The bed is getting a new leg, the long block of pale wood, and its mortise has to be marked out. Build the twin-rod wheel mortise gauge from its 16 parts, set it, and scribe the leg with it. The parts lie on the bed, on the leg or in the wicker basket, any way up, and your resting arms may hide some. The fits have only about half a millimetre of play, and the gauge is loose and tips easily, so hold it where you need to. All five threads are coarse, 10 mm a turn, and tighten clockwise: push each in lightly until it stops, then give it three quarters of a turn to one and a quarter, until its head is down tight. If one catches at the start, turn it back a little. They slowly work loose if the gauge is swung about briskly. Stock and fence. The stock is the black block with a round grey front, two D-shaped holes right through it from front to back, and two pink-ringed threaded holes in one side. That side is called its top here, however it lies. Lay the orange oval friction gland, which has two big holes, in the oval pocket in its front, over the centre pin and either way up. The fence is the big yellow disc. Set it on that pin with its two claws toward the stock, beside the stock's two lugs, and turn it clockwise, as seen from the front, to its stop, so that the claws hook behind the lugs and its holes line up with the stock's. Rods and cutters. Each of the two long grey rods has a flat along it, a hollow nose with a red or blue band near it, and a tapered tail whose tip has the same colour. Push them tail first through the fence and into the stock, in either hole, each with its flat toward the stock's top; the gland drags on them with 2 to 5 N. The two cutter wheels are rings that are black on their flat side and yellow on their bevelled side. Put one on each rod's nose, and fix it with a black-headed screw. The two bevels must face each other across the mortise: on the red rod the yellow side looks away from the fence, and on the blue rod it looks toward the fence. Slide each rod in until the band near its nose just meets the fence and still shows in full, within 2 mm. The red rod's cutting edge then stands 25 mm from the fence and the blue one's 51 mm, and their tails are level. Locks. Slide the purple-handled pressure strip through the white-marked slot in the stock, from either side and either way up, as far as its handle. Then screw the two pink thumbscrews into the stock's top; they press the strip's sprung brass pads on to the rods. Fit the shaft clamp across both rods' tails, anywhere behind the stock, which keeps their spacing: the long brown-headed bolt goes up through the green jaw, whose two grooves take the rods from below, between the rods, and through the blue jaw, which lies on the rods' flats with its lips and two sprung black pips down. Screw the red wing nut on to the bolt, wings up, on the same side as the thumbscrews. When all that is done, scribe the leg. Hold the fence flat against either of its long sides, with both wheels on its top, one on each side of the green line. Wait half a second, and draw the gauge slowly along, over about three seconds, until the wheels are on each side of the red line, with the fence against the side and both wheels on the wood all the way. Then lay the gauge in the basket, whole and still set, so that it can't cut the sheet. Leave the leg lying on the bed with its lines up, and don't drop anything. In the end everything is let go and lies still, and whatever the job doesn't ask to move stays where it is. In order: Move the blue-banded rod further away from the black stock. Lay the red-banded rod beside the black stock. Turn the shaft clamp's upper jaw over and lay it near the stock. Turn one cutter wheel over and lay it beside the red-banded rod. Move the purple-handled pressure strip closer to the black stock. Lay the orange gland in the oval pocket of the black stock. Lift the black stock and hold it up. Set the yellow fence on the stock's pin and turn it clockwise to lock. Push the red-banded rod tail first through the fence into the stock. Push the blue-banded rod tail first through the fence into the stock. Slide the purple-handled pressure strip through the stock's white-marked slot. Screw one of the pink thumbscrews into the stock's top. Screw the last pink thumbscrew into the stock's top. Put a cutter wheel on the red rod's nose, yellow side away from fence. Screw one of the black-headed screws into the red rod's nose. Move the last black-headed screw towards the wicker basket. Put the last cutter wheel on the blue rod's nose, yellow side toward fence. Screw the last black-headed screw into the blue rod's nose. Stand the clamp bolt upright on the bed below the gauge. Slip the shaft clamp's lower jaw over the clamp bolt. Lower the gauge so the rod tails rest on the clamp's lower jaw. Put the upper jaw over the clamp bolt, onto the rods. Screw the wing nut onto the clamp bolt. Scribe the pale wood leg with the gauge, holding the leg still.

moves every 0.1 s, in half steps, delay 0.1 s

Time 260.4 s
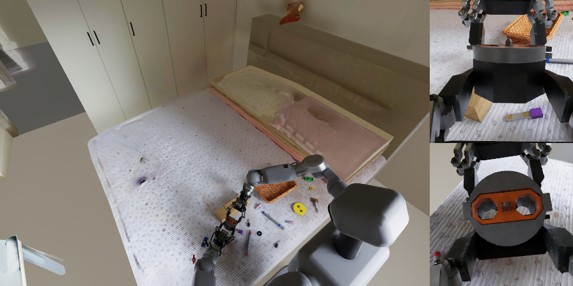C548 R523830385453555431414488549064e637744424 L522826384545527585586513451064e487744253

L499500502
L500500500
hold
hold
R499500497502500501514
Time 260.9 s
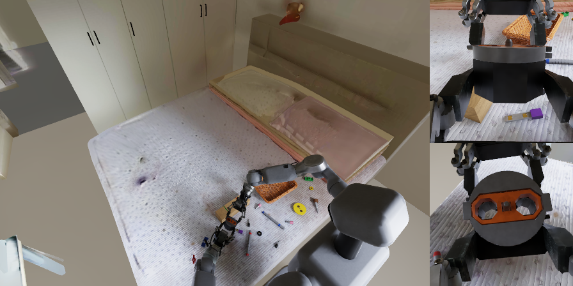C548 R523830385453555431414488550064e637744424 L522826384545526585586513451064e487744253

R499500497502500501512
R503502499500500500509
R501504506
R501504506
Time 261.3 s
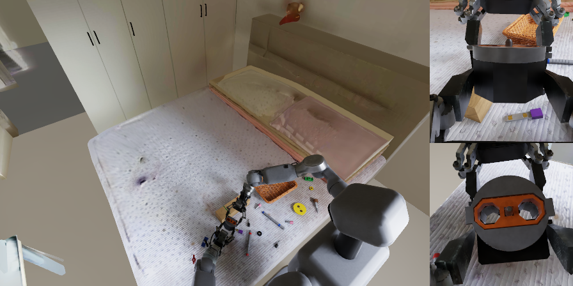C548 R523830384453555431414488549074e637743424 L522826384545526585586513451064e487744253

hold
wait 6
R510488514
R520476529
R528470541
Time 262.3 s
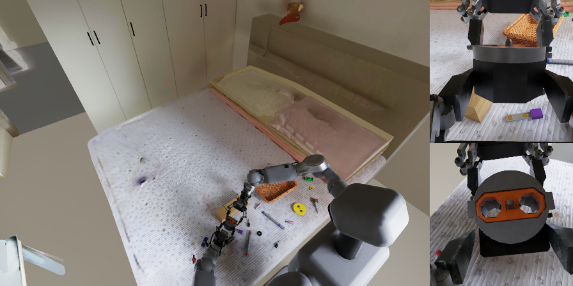C548 R525829386453555431414488549074e639743425 L522826384545526585586513451064e487744253

R533470542
R549488535504504493460
R560502529508508484460
R563508521506506483468
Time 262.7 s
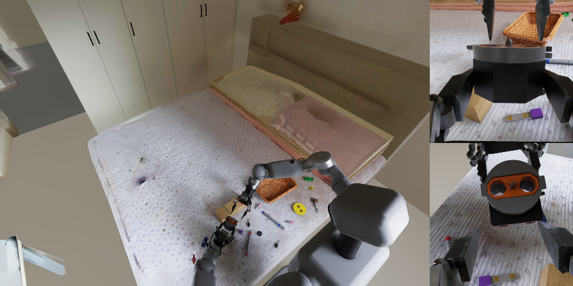C548 R533826394453558433415491551055e647739427 L522826384545526585586513451064e487744253

R561508520507506485486e550486503
R564514522508508484495e556490502
R565512517507508485500
R543506511504504490500
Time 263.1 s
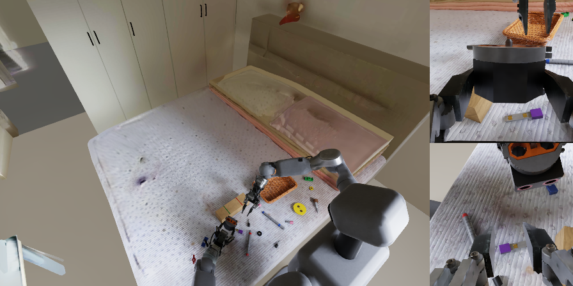C548 R547830399458567439417498556032e657735427 L522826384545526585586513451064e487744253

R544506513504504490500
R558512517509506486500
R569516522510508485500
R544508513504506490500
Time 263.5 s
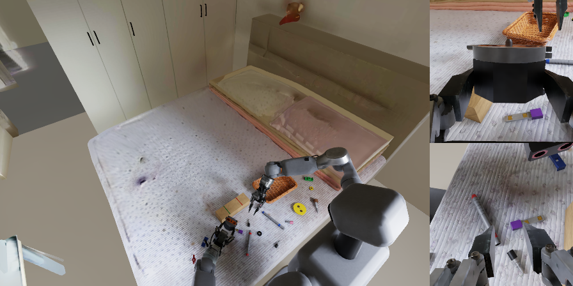C548 R558833402462574444419503559032e664732427 L522826384545526585586513451064e487744253

R544510513504506490500
R558514517509508486500
R567516521510510485500e551494490
R542506512505506492500e536500492
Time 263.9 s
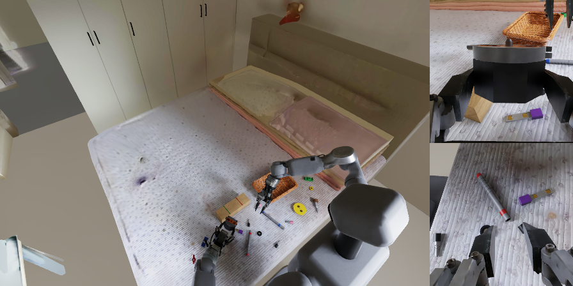C548 R569836406466580450423507564032e672730426 L522826384545526585586513451064e487744253

R541506510504506493500
R557514515507508488500
R567516521509510486500
R544508513505506492500
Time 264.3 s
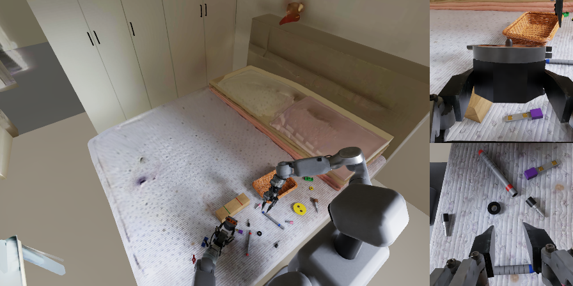C548 R580839409469584456428509568032e680729424 L522826384545526585586513451064e487744253

R544508513505508492500
R557514519507510488500
R567516521509510486500
R544510513505506492500
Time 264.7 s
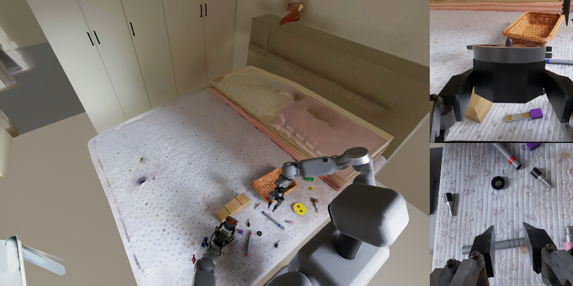C548 R591842413474589462433511573032e686727422 L522826384545526585586513451064e487744253

R542508512507508493500e533504485
R557514519509510489500e541504481
R566516516507512488500
R543510511505508492500
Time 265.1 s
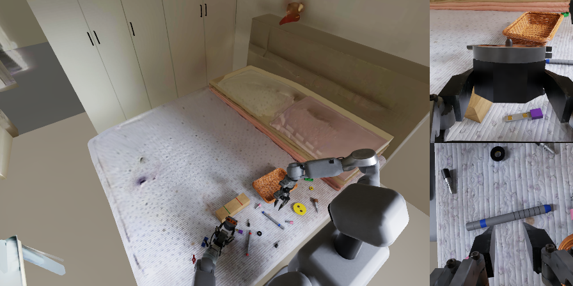C548 R601844416477592468438511577032e692727419 L522826384545526585586513451064e487744253

R546510510507508493500
R558514517509510489500
R568518519510512488500
R542510512507506493500
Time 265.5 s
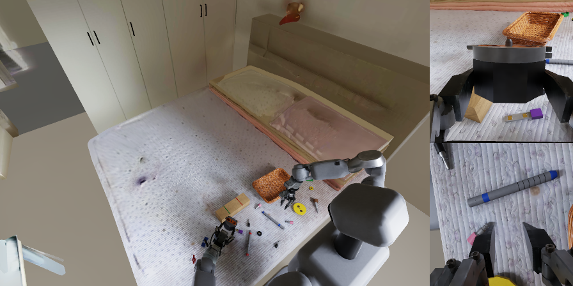C548 R614848420483596476445511583032e699726416 L522826384545526585586513451064e487744253

R543508511506508494500
R557512519510510492500
R570518521510512488500
R543512511505508492500
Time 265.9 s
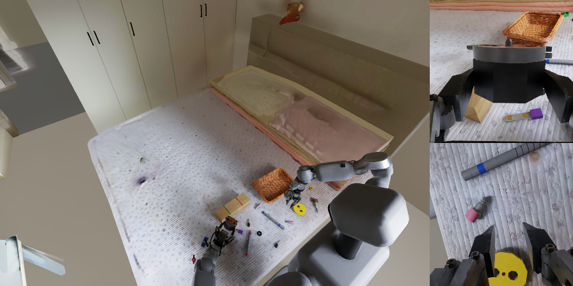C548 R625851424488598484451508587032e705725412 L522826384545526585586513451064e487744253

R543510511506508494500
R558514517510510492500
R570520516511512490500
R545514507507508493500
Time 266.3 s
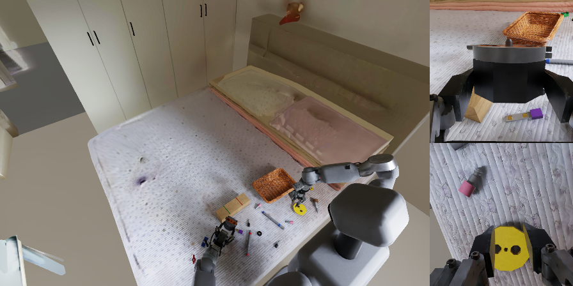C548 R635854428492599491458505590032e710725409 L522826384545526585586513451064e487744253

R542514505507508493500
R542514512509510494500
R545516507507510493500
R535514505506508494500
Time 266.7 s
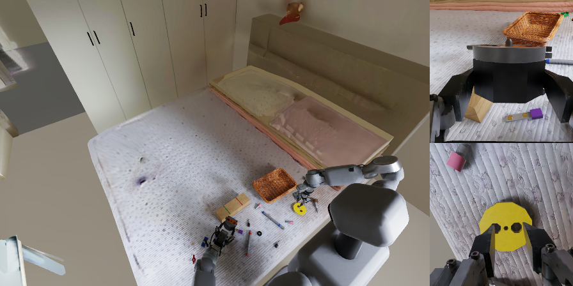C548 R644857430497600498464501593032e713725406 L522826384545526585586513451064e487744253

R527510503505506496500
R518512502
R510516499
R507516500
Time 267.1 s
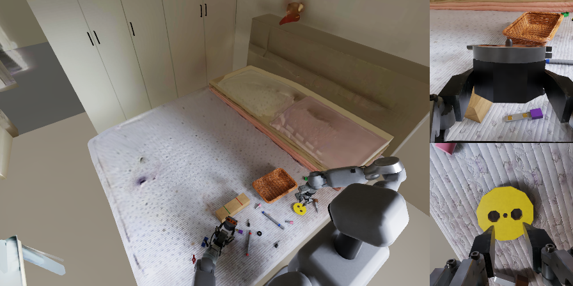C548 R649859431499600501467499594032e714725404 L522826384545526585586513451064e487744253

R506516499
R504514500
R507514500
R504512500
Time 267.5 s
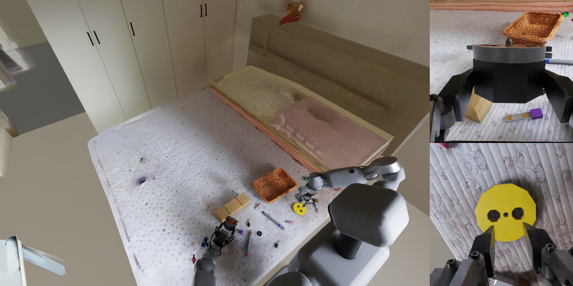C548 R650862432499600501467499594032e713725405 L522826384545526585586513451064e487744253

R503506499
hold
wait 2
R498520499
R498536499498502499500
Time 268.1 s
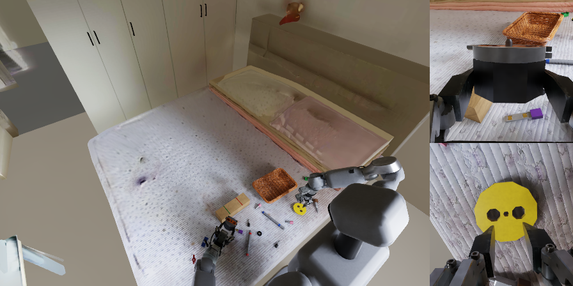C548 R650863432499600501467499595032e713726406 L522826384545526585586513451064e487744253

R502528497
R504522498
R501524498498502499500
R502526497
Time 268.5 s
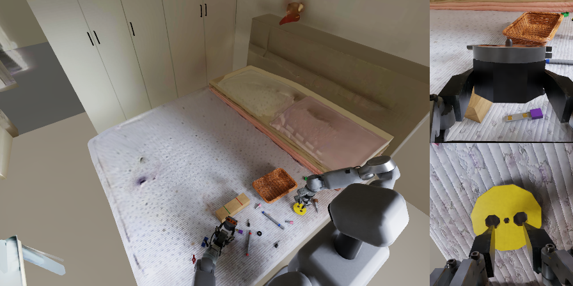C548 R650869432500600500468500595032e710728408 L522826384545526585586513451064e487744253

R502520501
R503516499
R500514500
R501516498
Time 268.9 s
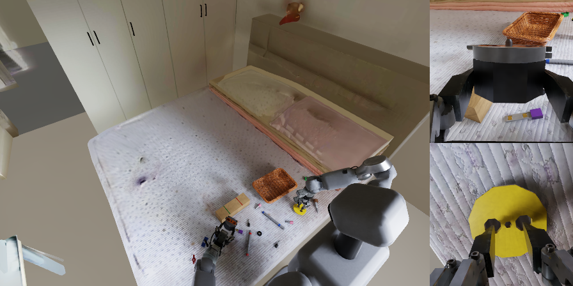C548 R651873432500600500469500595032e707729410 L522826384545526585586513451064e487744253

R500516500
R501514498
R500508500500500500468
R501502498500500500468
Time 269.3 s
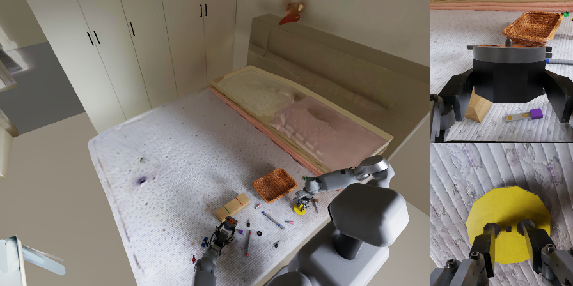C548 R651875432500600500469500595027e706730411 L522826384545526585586513451064e487744253

R500500500500500500479
R501500498500500500484
R501500498500500500484
R500500500500500500484
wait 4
R500488500 L527508510498506503490
R500476500 L555516521497512505490
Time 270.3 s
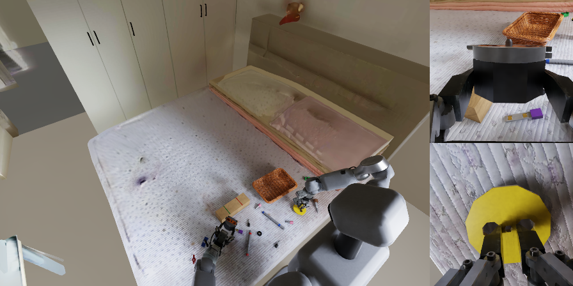C548 R651875431500600499469501595017e706730411 L522826384545527585586513450064e486744254

R498468503 L567516528497514505490
R492464502 L564518526498514506490
R487462501 L562518525500512507490e506534525
R485462502 L562520525498512506490e507538523
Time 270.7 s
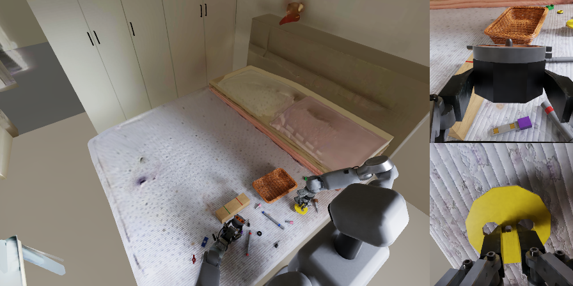C548 R651870431501600499469501595017e709728409 L534830388552530580580516442064e486747260

R469466500503492507490 L561516527500510504490
R455468493502482511490 L562516530500510507490
R449468487501480513490 L561518527500510507490
R446468487503480514490 L563516523503510507490
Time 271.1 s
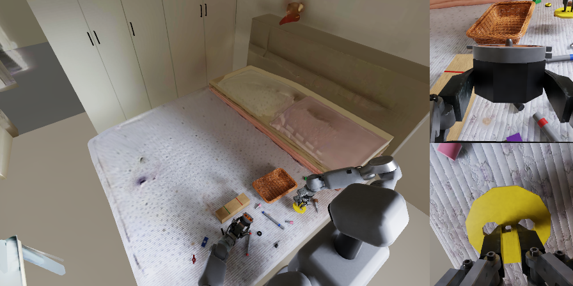C548 R645864429496600500461499592017e711726407 L549834394557534575573520435064e487755268

R445468486503478514490 L562520525503508507490
R444470484503478514490 L561522524500508507490e516538531
R440468483503478514490 L535514512500506504490e512528515
R435466480505476515490 L507500507
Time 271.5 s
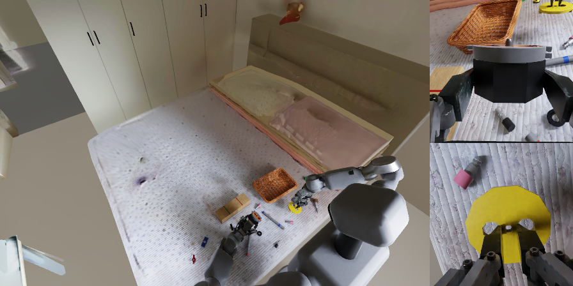C548 R635858425487599500447493585017e712725406 L562838398560536571567524430064e489760275

R443470485504480512490 L492502505
R444470484501480513490 L494500501
R437466484503476514490
R444470488504480512490
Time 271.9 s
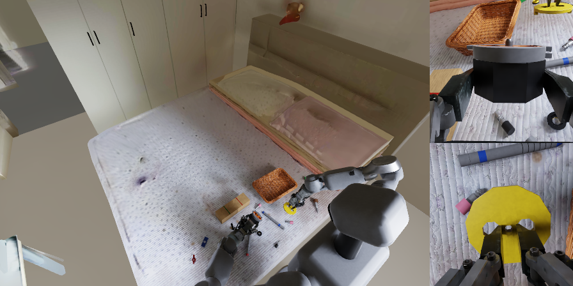C548 R624853421479598499436486575017e712725406 L562838399560536571567524430064e489761275

R443470485504480512490
R438468482503476514490
R444470484503480514490
R445470486504480512490
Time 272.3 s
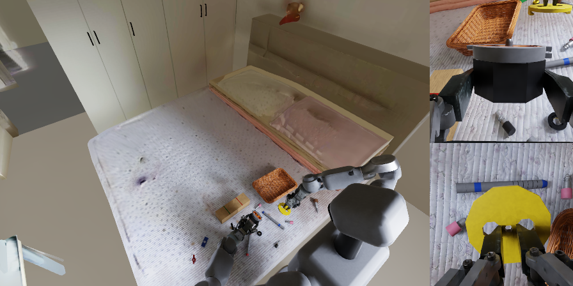C548 R613847417470595497426479564017e711725408 L562838399560536571567524430064e489761275

R438468482503476514490
R443470485504478512490e490510508
R445470486504480512490e490510508
R438468478502476515490
